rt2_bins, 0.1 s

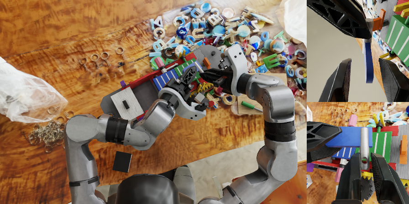R 355 -129 168, 40 71 -58, 61 -68 -41, 12. L 350 -90 181, 80 -48 -37, -18 39 -90, 32. Camera 117 -2 846, 23 1 -97, 4 -100 0

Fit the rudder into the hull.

0 128 128 128 128 128 128 255 129 128 128 128 128 128 155
